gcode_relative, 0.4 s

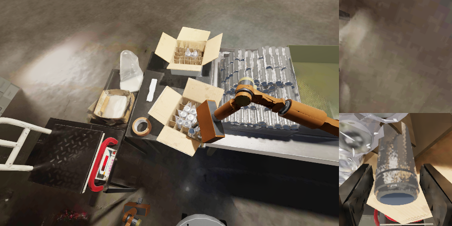R 702 118 143, -11 48 -87, -97 -22 0, 32. L 295 458 -410, 11 -1 -99, 1 -100 2, 84. Camera 485 131 801, 41 16 -90, 12 -99 -12

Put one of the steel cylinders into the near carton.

T1 G91 G1 X0.6 Y-1.0 Z-17.1 A0.0 B0.0 C0.0 S0.0
T2 G91 G1 X0.0 Y0.0 Z0.0 A0.0 B0.0 C0.0 S83.6
